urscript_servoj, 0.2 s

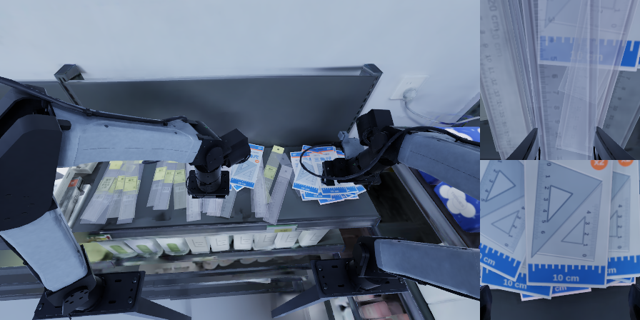R joints -6 67 39 -43 -1 -5, 237 -329 82, 32 0 -95, -1 -100 0, 94. L joints -55 106 71 -52 -10 -53, 220 50 55, 17 6 -98, -2 -100 -6, 38. Camera -89 -1 573, 64 -6 -77, -6 -100 3
servoj([-0.0966, 1.1659, 0.6792, -0.7592, -0.0261, -0.0861]) # right
rq_move(10) # right
servoj([-0.9571, 1.8475, 1.2395, -0.9152, -0.1732, -0.9275]) # left
rq_move(157) # left

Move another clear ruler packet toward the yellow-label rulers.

servoj([-0.7878, 1.7712, 1.1091, -0.8348, -0.1086, -0.8035]) # left
rq_move(185) # left
